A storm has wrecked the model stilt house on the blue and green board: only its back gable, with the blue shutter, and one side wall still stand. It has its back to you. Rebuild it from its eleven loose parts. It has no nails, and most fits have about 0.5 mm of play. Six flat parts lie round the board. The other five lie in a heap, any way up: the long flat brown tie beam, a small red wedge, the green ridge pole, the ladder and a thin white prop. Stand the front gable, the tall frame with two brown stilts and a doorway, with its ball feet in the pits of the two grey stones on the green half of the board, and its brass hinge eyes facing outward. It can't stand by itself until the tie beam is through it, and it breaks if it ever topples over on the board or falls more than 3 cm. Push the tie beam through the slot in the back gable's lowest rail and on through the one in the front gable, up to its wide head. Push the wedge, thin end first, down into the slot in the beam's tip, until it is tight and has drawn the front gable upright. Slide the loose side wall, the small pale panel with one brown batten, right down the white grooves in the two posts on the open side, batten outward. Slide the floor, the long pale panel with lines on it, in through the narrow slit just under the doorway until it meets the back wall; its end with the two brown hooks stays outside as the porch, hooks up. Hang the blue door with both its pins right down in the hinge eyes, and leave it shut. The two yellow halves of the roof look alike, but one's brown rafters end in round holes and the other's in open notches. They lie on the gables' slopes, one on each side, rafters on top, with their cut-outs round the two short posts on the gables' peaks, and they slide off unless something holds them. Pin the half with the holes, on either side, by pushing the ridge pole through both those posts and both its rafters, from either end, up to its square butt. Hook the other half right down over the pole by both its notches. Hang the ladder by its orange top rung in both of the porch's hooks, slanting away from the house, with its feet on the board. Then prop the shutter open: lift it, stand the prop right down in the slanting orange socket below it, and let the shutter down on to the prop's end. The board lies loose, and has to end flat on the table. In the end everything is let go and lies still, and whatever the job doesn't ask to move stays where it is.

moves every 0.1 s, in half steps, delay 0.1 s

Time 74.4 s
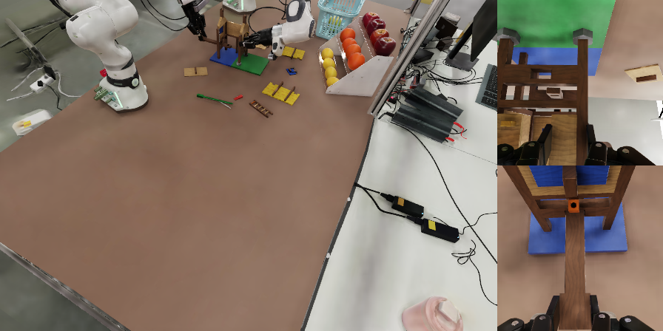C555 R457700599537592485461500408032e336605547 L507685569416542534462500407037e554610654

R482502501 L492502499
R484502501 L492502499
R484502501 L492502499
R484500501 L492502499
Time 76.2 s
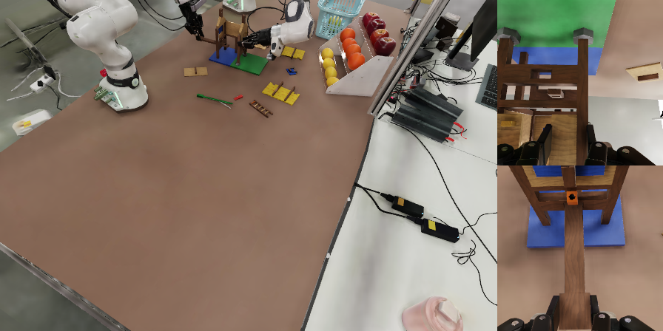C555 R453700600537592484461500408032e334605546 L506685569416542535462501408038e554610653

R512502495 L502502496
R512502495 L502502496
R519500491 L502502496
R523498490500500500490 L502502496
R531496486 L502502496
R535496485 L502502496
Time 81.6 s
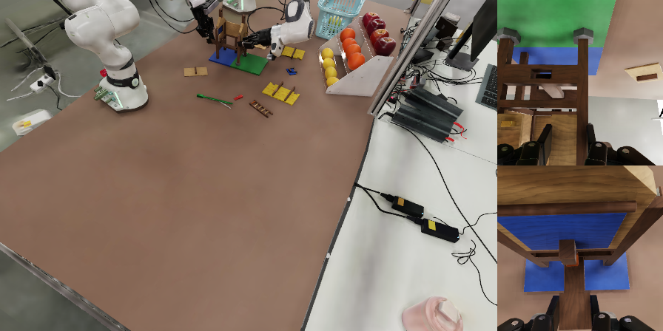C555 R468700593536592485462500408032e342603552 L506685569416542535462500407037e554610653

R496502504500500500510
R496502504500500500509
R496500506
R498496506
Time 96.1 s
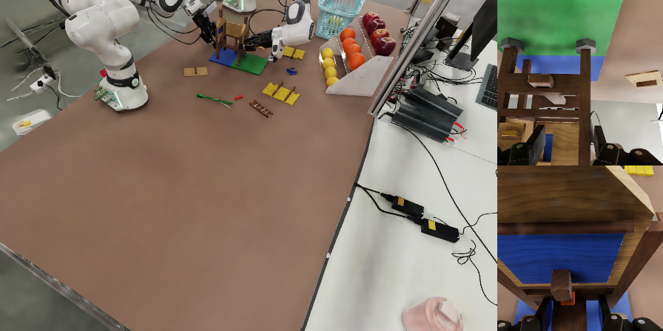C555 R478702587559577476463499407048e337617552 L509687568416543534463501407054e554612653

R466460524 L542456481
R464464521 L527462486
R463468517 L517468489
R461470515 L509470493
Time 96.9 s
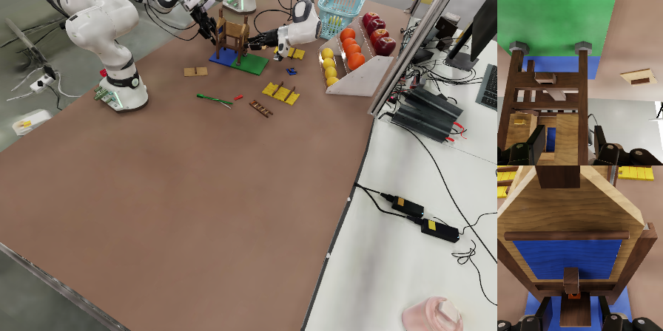C555 R476697589560577477464500407048e335616550 L514684566416543534463500407054e554616652

R465476513 L504480496
R469480512 L500490498
R471482510 L498496500
R471482510
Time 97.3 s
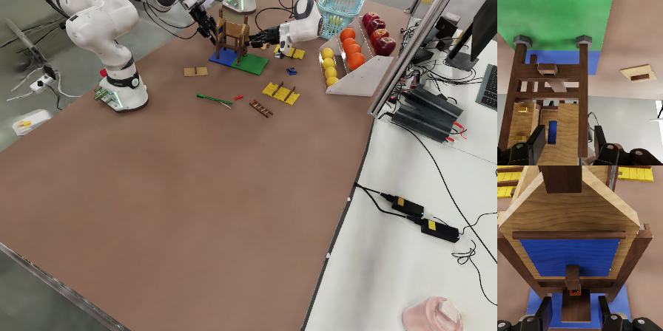C555 R475696590560577477465500406048e334615549 L515681565416543534462501407054e553616652

R471482512
R473486512
R481490509
R492496501
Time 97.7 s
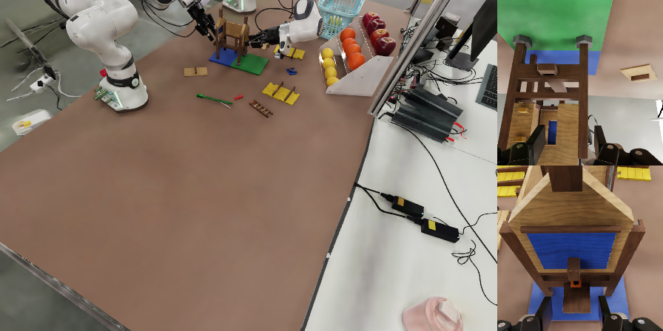C555 R472694591560577477464500407048e333614548 L515682565416543534462501407054e553616652

hold
R504502496
R506502498
R504502502
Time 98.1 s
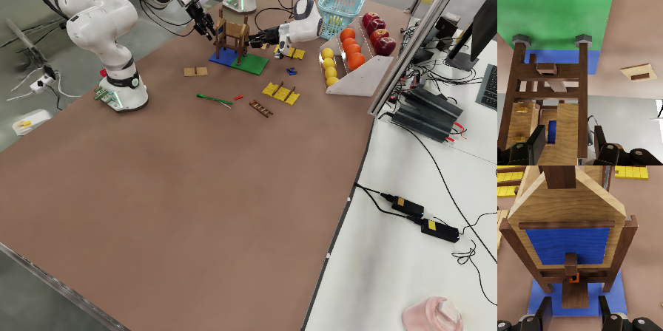C555 R471693591559577477463500407048e332614547 L514681565416542534462500407054e553616652

R504502502
R504502504
R504502502
R504502504
R504502504
R504502504
R504502504
R502502504
R502502504
R500502504
hold
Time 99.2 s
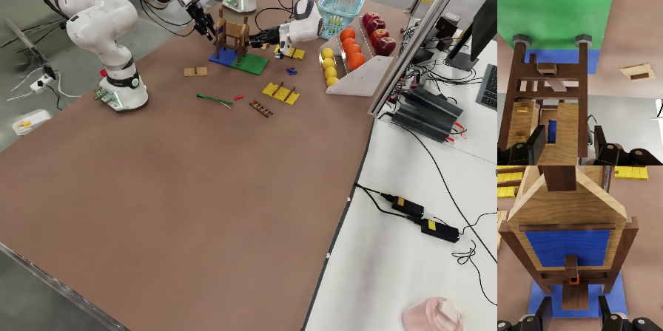C555 R472693591559577477463501407048e332614547 L515681565416542534462500407054e553616652

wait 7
L509490487494502502500
L520482473486504503500
L523484464471506506500
L521492459457510507500
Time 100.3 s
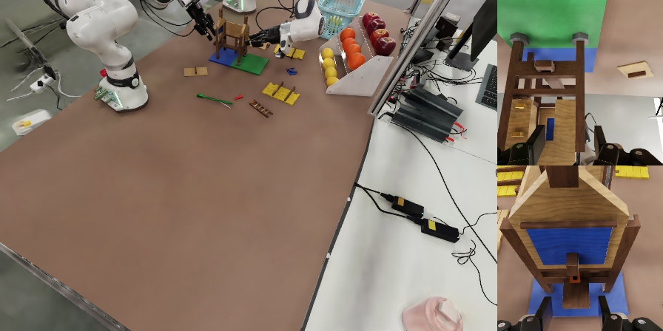C555 R472693591559577477463500407048e333614547 L515679564415542532463498407054e553616652

L515506461447514508474
L511516459443516508474
L511522459441516506478
L513524459440516504488
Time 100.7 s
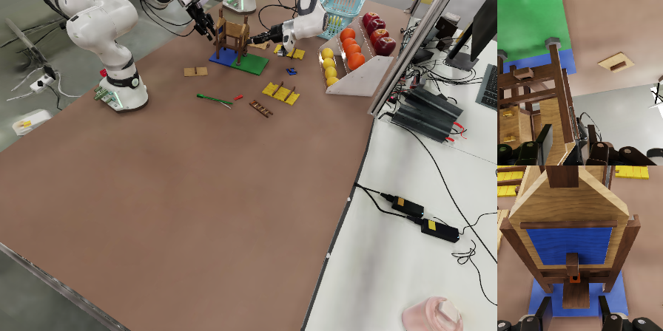C555 R472693591559577477463500407048e333614547 L517678558415545526460475412035e553617652

L513526459440518502500
L511526463440518502500
L509528465440520500500
L509528465440520500500
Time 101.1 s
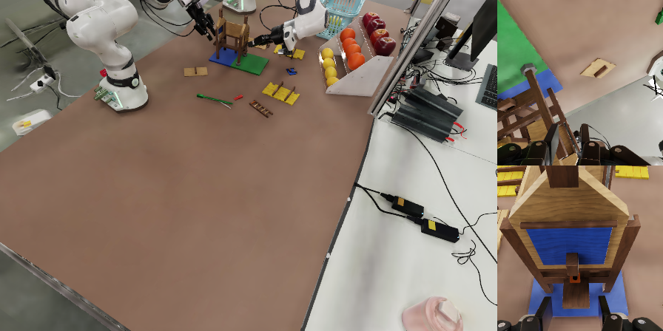C555 R472693591559577477463500407048e333614547 L518679552415549518455451425027e553616652

L509528467440520498500
L509526467442520496500
L508526469442522494500
L508524471442522494500
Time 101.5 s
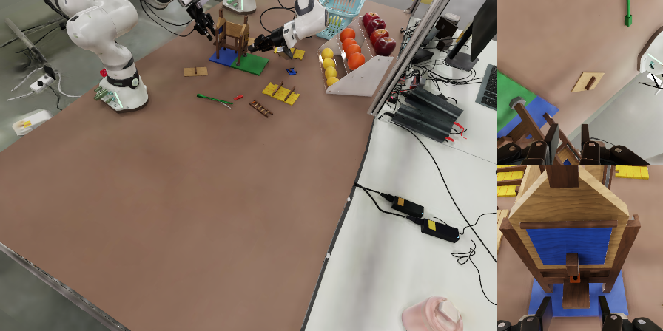C555 R472693591559577477463500407048e333614547 L518682545416553509450431448027e554616652

L508522471442522492500
L508522471443522490500
L508524473443524488500
L508522475443524486500
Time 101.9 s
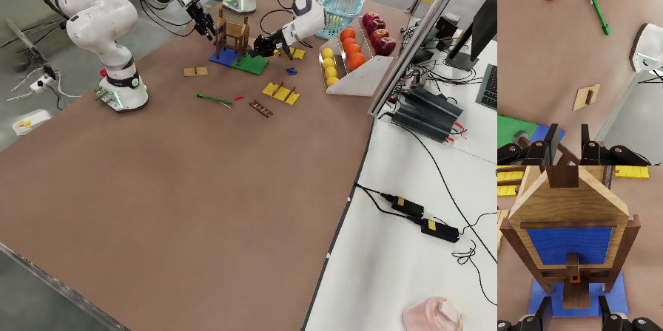C555 R472693591559577477463500407048e333614547 L518684540417556502447421470027e555615653

L508522475443524486500
L510520475443526484500
L510520475445526482500
L510520475445526482500
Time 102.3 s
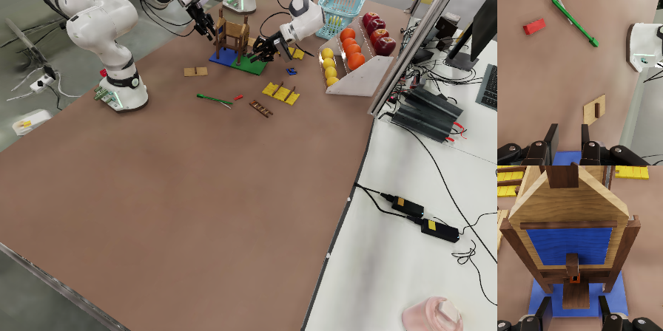C555 R472693591559577477463500407048e333614547 L518686534420559492441419500027e556615654

L510520473445526480500
L508522473445526480500
L510524473447526478500
L508524473447526478500
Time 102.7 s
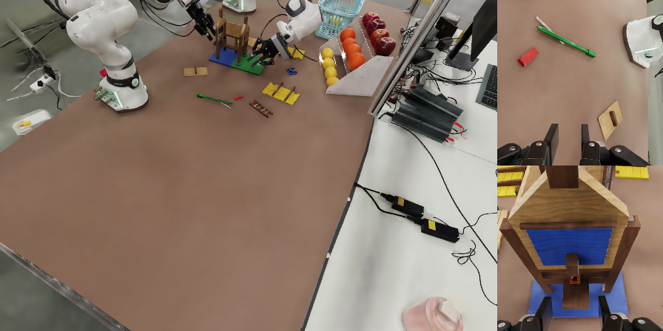C555 R472693591559577477463500407048e333614547 L518688529423562485436428527027e557614654

L508524471447526478500
L508524471447526478500
L508526471450526476500
L508528469450526476500
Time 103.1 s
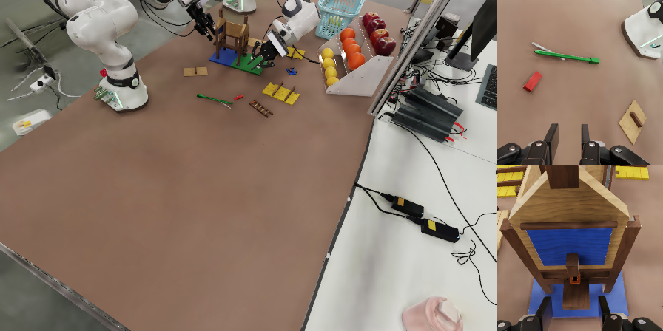C555 R472693591560577477463500407048e333614547 L519690524427565477434444550027e557614655

L507530466450528474500
L507530466450528474500
L507530466450528474500
L507530466452526474500
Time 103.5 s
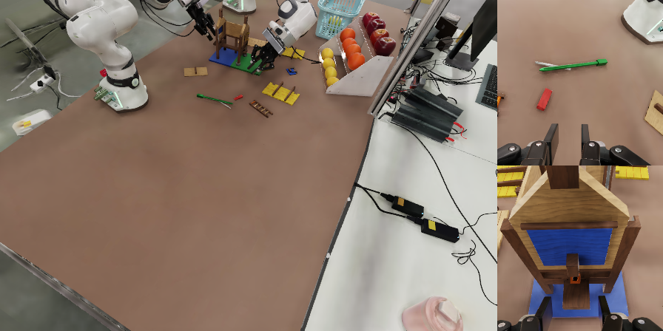C555 R472693591560577477463500407048e333614547 L519693519432567470436466569027e557615654

L507532466452526472500
L507532466454526472500
L506526476466520477500
L507528482477514484500
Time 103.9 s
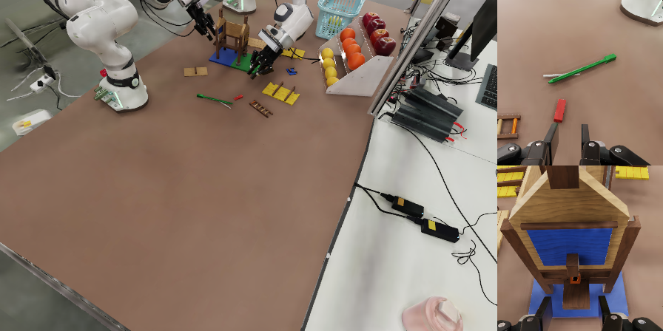C555 R472693591560577477463500407048e333614547 L519695515435567464441487580027e557617654

L507528484485510489500
L507530484489508491500
L507530482489506491500
L508530479491506491500
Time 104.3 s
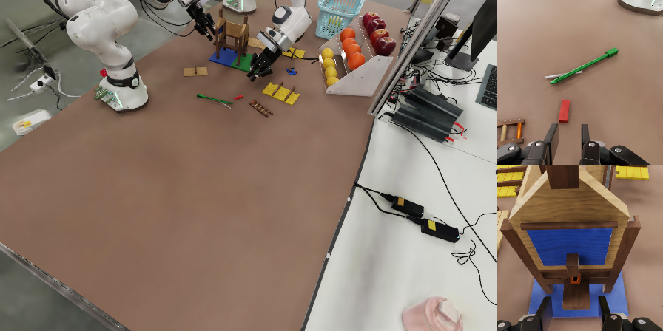C555 R472693591560577477463500407048e333614547 L519698514437567462444495583027e557619654

L508530477491506491500
L508528477490504493500
L508524479492504493500
L507520482494504494500
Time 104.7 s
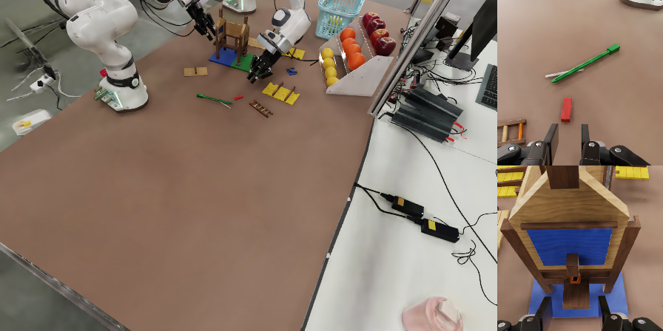C555 R472693591560577477463500407048e333614547 L519700513437567461445497584027e557621653

L507516484494502494500
L507514484494502494500
L507514486494502494500
L505512488
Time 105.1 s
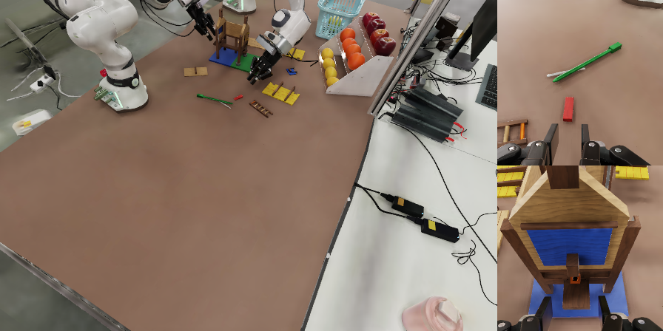C555 R472693591560577477463500407048e333614547 L519701512438567461446499584027e556622653

L503510490
L502506494
L502502496
hold
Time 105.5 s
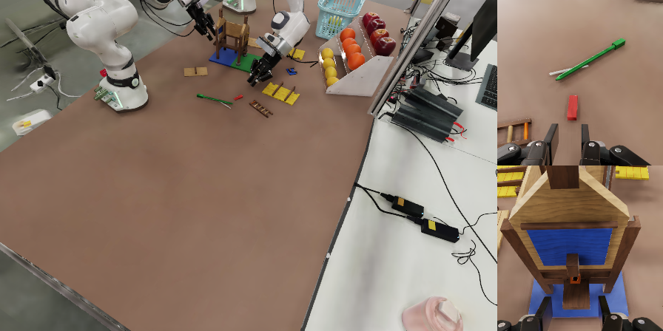C555 R472693591560577477463500407048e333614547 L520702511438568460446501584027e555623652

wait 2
L500498504
L498498504
L500498504
L500498504
L500498504
hold
L482508493
L467516482
L450528470
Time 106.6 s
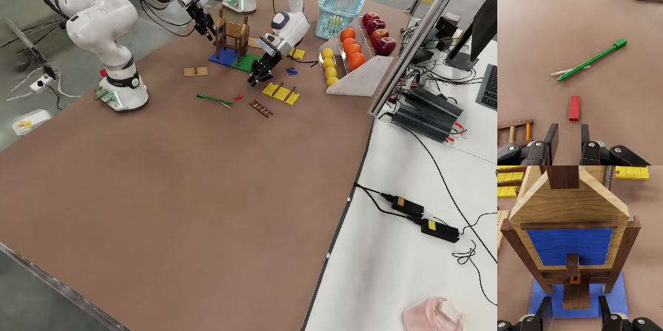C555 R472693591560577477463500407048e333614547 L519702510438568460447501585027e553625651

L443536460
L451540460502500500500
L466544465
L482544475
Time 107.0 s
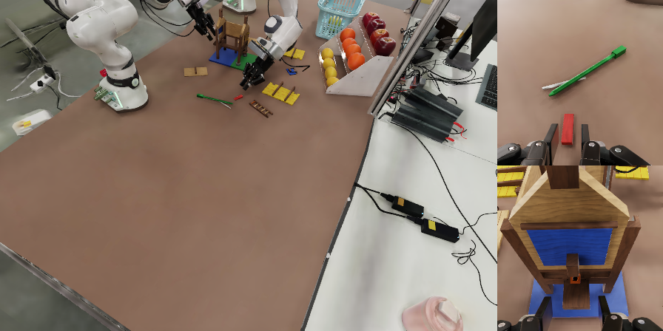C555 R472693591560577477463500407048e333614547 L509706506437567460447502585027e547629648

L495540482
L501536488
L505528492
L504526496
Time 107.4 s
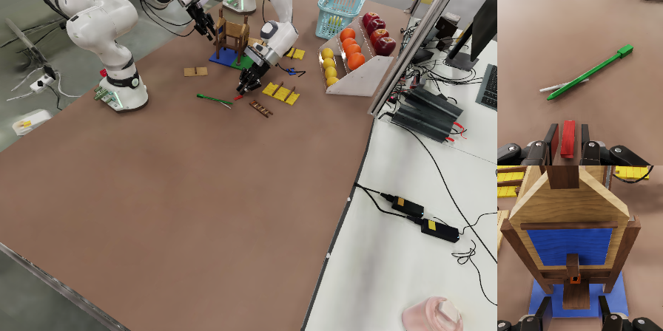C555 R472693591560577477463500407048e333614547 L507710504438567459446501584027e541634646

L506524498e465520491
L506524500e467516491
L502522502
L498512502
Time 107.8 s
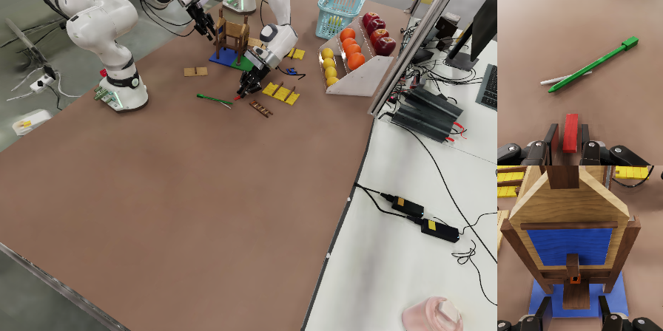C555 R472693591560577477463500407048e333614547 L508714503438568459446501584027e538637645

L498508502
L500504502
L500504502
L500504504
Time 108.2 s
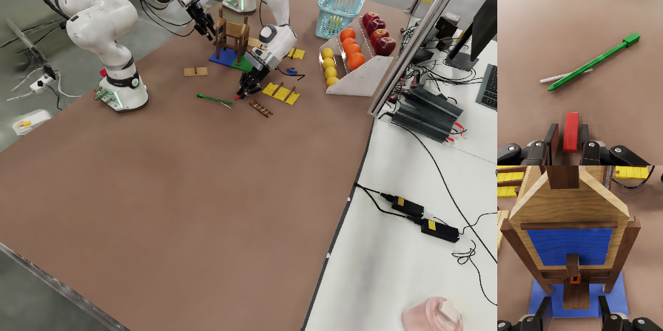C555 R472693591560577477463500407048e333614547 L508715503439568459446502584027e536638645

L498506504
L498506504
L498504502
L500502500
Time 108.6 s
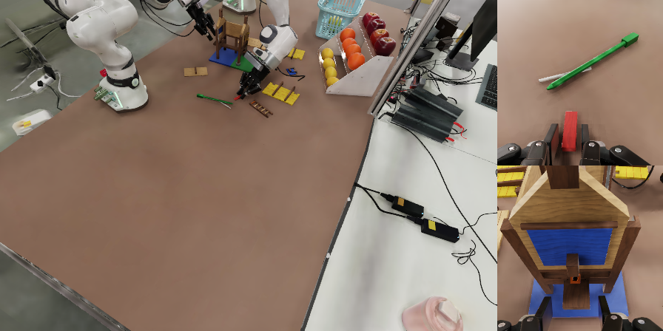C555 R472693591560577477463500407048e333614547 L508715503438568460447501585027e536638645

hold
hold
hold
L500500502500500500474
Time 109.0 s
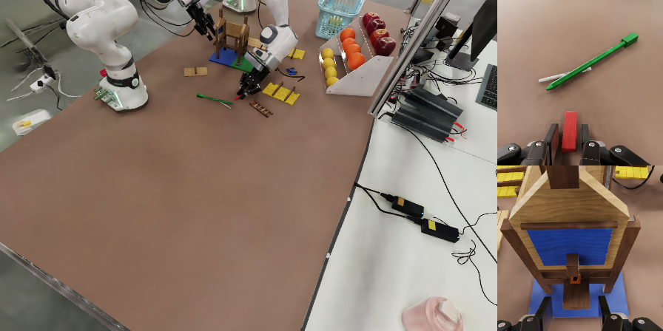C555 R472693591560577477463500407048e333614547 L508715503438568461447501585027e534639644

L500500502500500500474
L500500502500500500478
L500500502500500500488
L500500502500500500488
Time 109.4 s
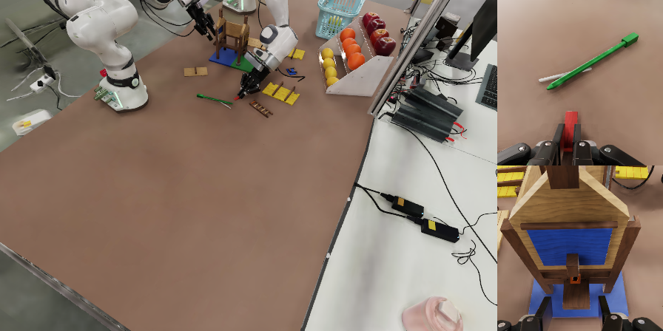C555 R472693591560577477463500407048e333614547 L508715503438568461447501585013e535639644

L500500502500500500488
L500486506
L501472508
L501458510
L503444512
L503440520516492505490
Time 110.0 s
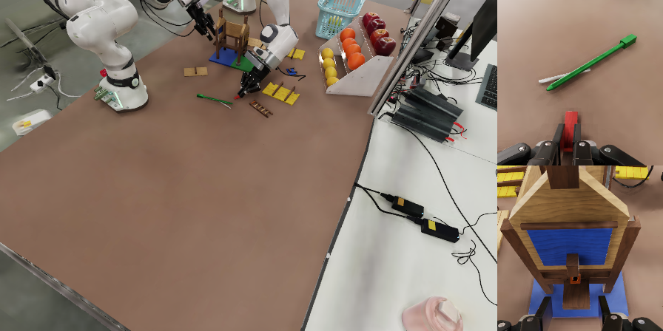C555 R472693591560577477463500407048e333614547 L508713503438568461447501585013e537637645

L502442526529484512490
L503448534541478515490
L505456544549476518490
L506462549551474516490
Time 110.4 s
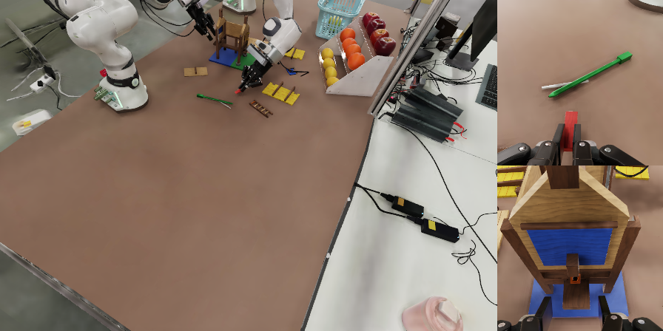C555 R472693591560577477463500407048e333614547 L509705506436568464441486579013e541630645

L510464551553472516490
L510466553555472514490
L512468555555472512490
L512470557555472510490
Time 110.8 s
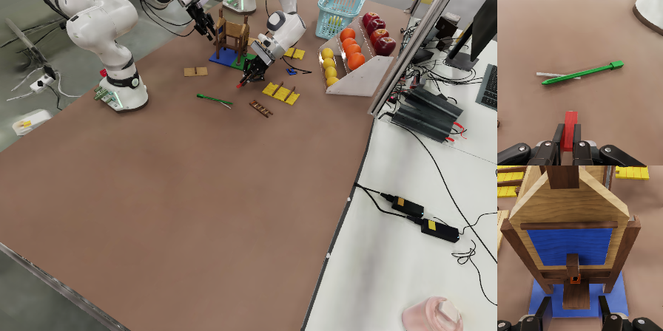C555 R472693591560577477463500407048e333614547 L511702512434570472434463565013e543625646

L510470557553472510490
L510472557555472510490
L510472559556472508490
L512472557556472506490
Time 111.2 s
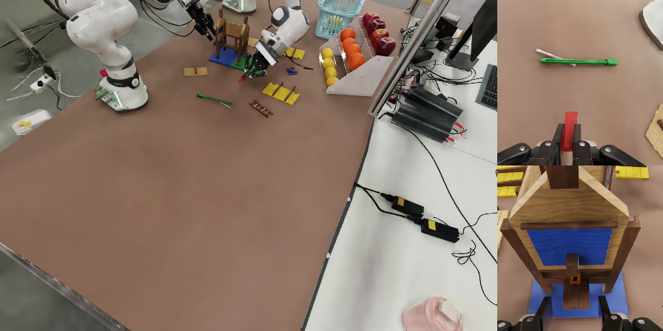C555 R472693591560577477463500407048e333614547 L512699517432571480430446547013e544621647

L512472557554472506490
L512472557554472504490
L512474557554472502490
L512476557556470502490
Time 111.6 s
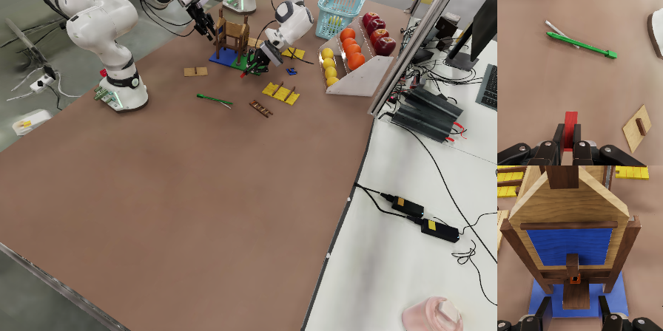C555 R472693591560577477463500407048e333614547 L514696525431572490428434519013e545618648

L510476557556470500490
L510476557554470500490
L510474555554472498490
L510474557554472496490
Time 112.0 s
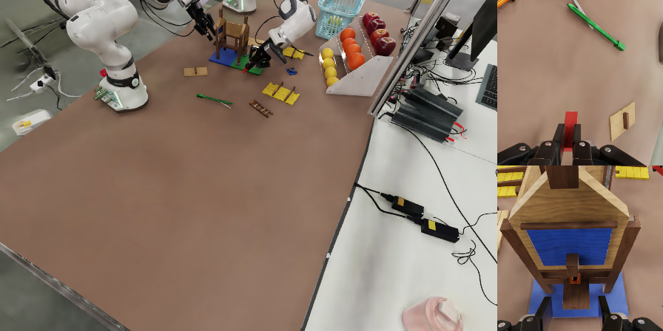C555 R472693591560577477463500407048e333614547 L516694532430572498428431492013e546616648

L512474555554472496490
L512476553555470494490
L510476551553470492490
L510476551553470492490
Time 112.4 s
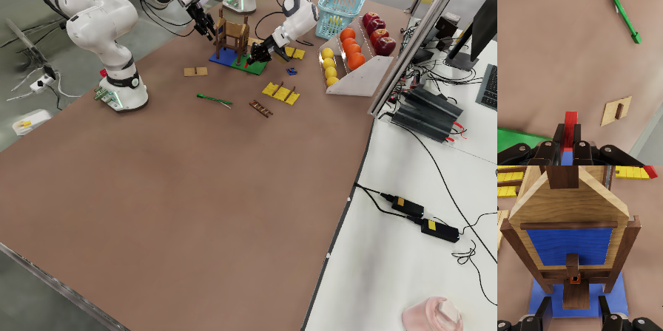C555 R472693591560577477463500407048e332614547 L518692539430571507431437465013e546614649

L508476551553472490490
L508478553553472488490
L508478553553472488490
L506478551553472486490
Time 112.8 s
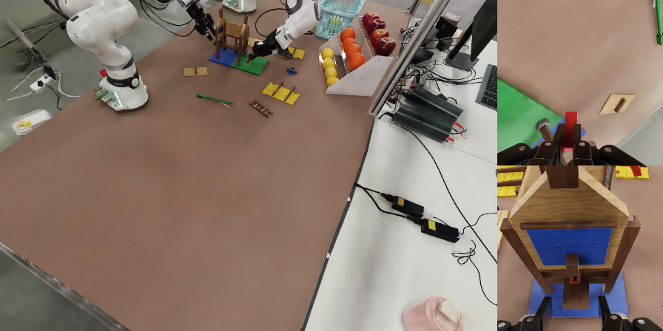C555 R472693591560577477463500407048e332614547 L520690546431570516436450441013e547612649

L506480551553472486490
L506480551553474484490
L506480549551474482490
L507480547551474482490
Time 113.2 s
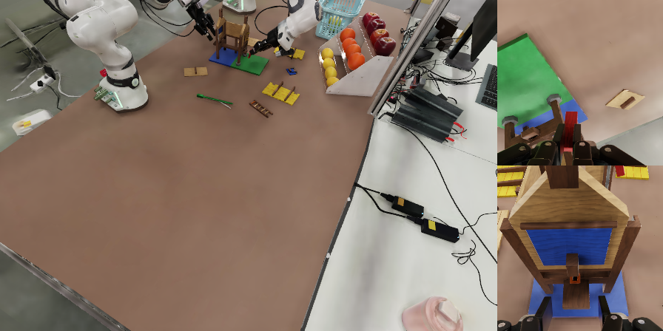C555 R472693591560577477463500407048e332614547 L521688553431569524442468425013e547611649

L507480547552474480490
L507480547552474480490
L505482546550474478490
L503484544550474476490e486476501
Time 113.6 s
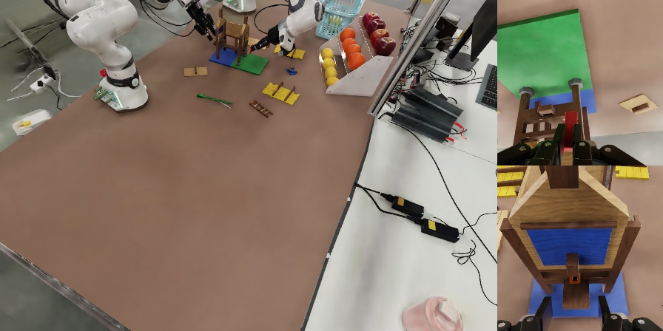C555 R472693591560577477463500407048e332614547 L522687561433566533452495412013e546610649

L501486546550474476490
L493494546536482481490
L487500543523488486490
L481506545513494489490
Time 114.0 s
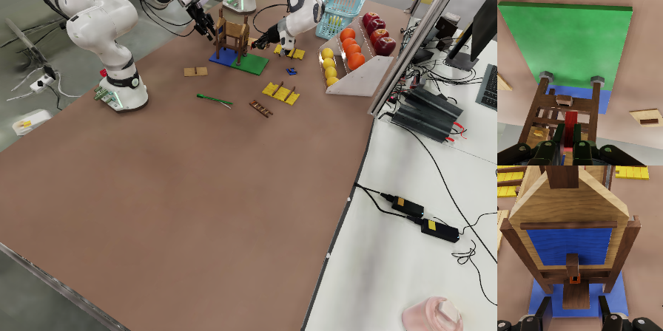C555 R472693591560577477463500407048e332614547 L522686566434565539460514409013e545608650

L481510541509496491490
L484508531505496492490
L484506525503496492490
L483506519500496494490
